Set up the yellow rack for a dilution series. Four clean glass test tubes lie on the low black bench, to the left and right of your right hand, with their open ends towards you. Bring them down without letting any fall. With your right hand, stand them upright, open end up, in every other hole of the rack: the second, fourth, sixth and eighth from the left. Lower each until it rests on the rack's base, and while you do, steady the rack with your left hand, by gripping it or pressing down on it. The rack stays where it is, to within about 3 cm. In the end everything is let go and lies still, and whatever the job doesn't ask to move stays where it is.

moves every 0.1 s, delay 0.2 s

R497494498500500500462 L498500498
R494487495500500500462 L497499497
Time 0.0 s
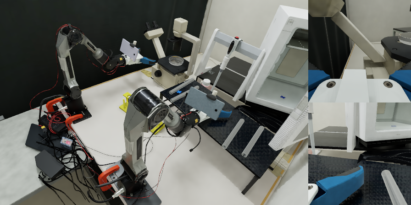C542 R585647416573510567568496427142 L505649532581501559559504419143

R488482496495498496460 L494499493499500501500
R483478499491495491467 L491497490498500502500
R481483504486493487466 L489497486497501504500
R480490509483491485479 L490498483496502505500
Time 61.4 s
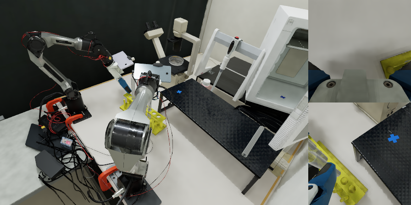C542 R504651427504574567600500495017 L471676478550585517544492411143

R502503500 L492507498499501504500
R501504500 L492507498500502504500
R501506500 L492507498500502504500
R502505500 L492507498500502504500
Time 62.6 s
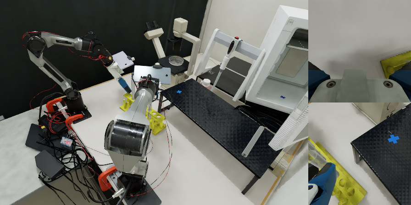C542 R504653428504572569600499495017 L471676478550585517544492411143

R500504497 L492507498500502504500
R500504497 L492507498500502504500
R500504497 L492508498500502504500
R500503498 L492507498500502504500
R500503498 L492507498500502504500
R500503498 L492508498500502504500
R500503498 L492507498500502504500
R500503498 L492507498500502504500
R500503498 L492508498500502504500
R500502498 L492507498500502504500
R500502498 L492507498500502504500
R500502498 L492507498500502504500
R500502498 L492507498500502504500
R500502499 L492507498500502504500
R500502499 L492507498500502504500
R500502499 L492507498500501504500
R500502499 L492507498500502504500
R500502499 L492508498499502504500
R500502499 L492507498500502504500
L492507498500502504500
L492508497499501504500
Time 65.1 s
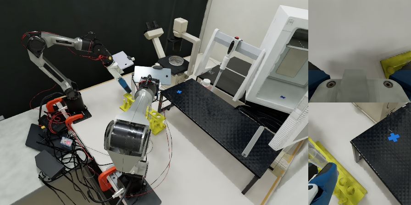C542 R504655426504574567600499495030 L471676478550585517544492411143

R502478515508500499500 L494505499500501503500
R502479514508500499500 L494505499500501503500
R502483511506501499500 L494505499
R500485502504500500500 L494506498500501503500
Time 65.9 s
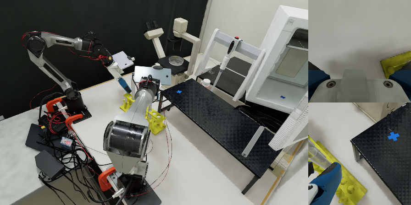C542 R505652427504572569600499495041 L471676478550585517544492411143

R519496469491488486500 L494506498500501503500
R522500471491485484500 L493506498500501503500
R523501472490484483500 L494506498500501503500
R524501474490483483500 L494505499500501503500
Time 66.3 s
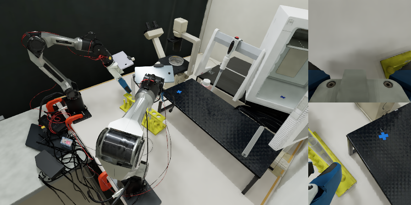C542 R510648419507575565599487505041 L471676478550585517544492411143

R524500475490483483500 L494505499
R526500474490483483500 L494505499500501503500
R527499474490483483500 L494505498500501503500
R528499474490482483500 L494505498500501503500
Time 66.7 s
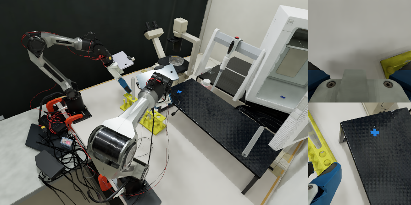C542 R519648411511580559592470524041 L471676478550585517544492411143

R528499475490482484500 L493506498500501503500
R528499476490482484500 L493506498500501503500
R528500476490482484500 L494506498500501503500
R528501477489482485500 L494505499
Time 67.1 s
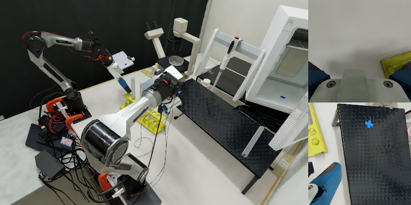C542 R530646403517582554579456543041 L471676478550585517544492411143

R528502477489482485500 L494505499
R528503477489482485500 L494505499
R528503478489482485500 L494505499
R528502478489482485500 L494505499
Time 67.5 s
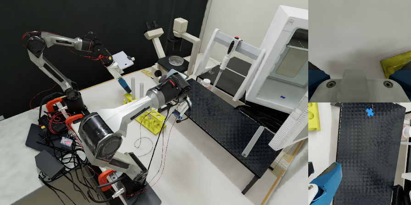C542 R541644396523584550560448560041 L471676478550585517544492411143

R528502479489482486500 L494505499
R529501479489481486500 L494505499
R529501479490481486500 L494505499
R529500479490481485500 L494505499500501503500
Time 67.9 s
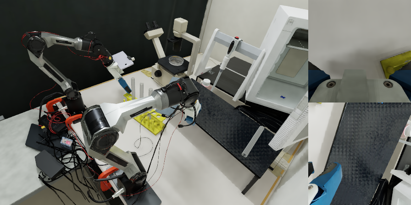C542 R553643387531584545535446577041 L471676478550585517544492411143

R528500480490481485500 L494505499
R528500481490482486500 L494505499500501503500
R529500481490482486500 L494506498500501503500
R529499481490482486500 L494506498500501503500
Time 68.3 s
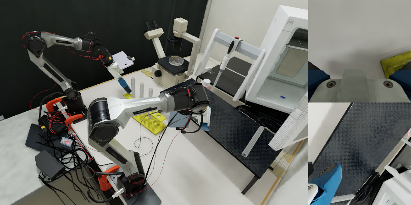C542 R563642380537583543513450585041 L471676478550585517544492411143

R528499481490481485500 L494506498500501503500
R528499482490481485500 L494505499500501503500
R528499483491481485500 L494505499500501503500
R528499483491482486500 L494505499500501503500
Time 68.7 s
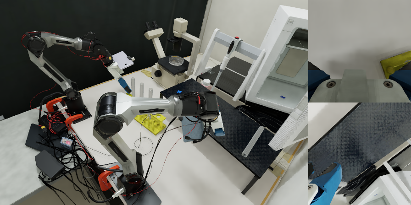C542 R574641373544580541489459591041 L471676478550585517544492411143

R528499483491482486500 L494506498500501503500
R527499483491482485500 L493506498500501503500
R527499484491481485500 L493506498500501503500
R517500491495486490500 L494505499500501503500
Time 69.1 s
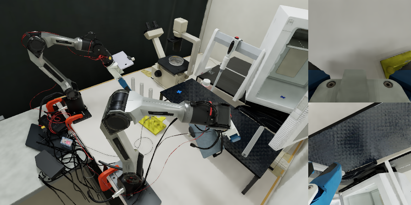C542 R584640366550576541466473590041 L471676478550585517544492411143

R515500492495488492500 L494505499
R513500493496489492500 L494505499500501503500
R513500493496488492500 L494505499500501503500
R508501496497491495500 L494505499500501503500
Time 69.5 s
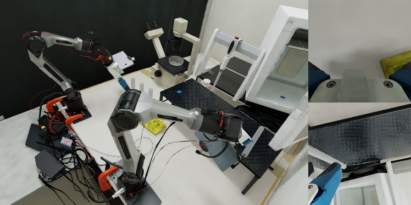C542 R592640360554572543451486586041 L471676478550585517544492411143

R507501498498492496500 L493506498500501503500
R505500499499493497500 L493506498500501503500
R505500499499493496500 L494506498500501503500
R504501499499493497500 L494505499500501503500
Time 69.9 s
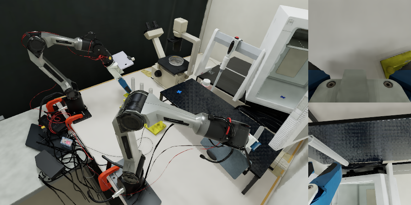C542 R596639357556570544442494582041 L471676478550585517544492411143

R504501499499493497500 L494505499
R504501499499494497500 L494505499500501503500
R504501499499494497500 L494506498500501503500
R502501501500495499500 L494506498500501503500
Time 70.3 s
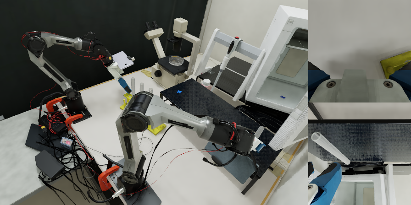C542 R599639355557568546438500578041 L471676478550585517544492411143

R499502502501496500500 L494506498500501503500
R497502504502497501500 L494505499500501503500
R497502505502498501500 L494505499500501503500
R496503505502498502500 L494505499500501503500
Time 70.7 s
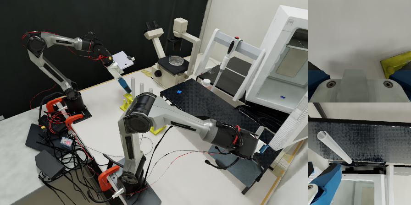C542 R600638354558567546436503577041 L471676478550585517544492411143

R496503505502498502500 L493506498500501503500
R496503504 L493506498500501503500
R498502503 L494506498500501503500
L494505499500501503500
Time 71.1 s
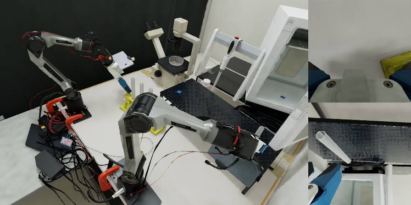C542 R600639355557567547435501576041 L471676478550585517544492411143

L494505499
L494505499
L494505499500501503500
L494506498500501503500
L493506498500501503500
R502507502499497501500 L493506498500501503500
R504515504498495502500 L494505499500501503500
R505520505497493503500 L494505499
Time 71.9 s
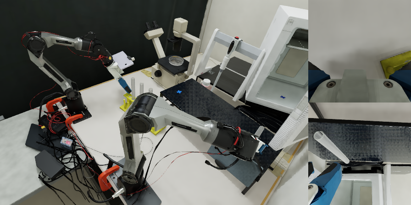C542 R600639355556567548435500576041 L471676478550585517544492411143

R506521506496492502500 L494505499
R504519506496493501500 L494505499500501503500
R503517505497495500500 L494505499500501503500
R502513503497497500500 L494506498500501503500
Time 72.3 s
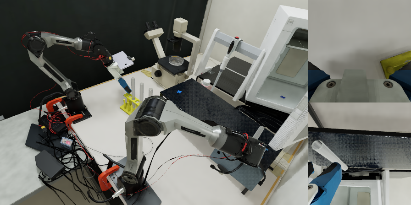C542 R602646356551569551431498572041 L471676478550585517544492411143

R502512502 L493506498500501503500
R502511502 L493506498500501503500
R502511501 L494505499500501503500
R501508501 L494505499
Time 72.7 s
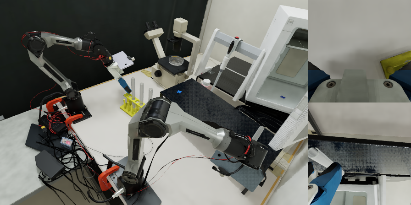C542 R602650357549570552428499569041 L471676478550585517544492411143

R501505501 L494505499500501503500
R501502501499500499493 L494505498500501503500
R501502501499500500493 L494505499500501503500
R500502501499500500495 L494506498500501503500
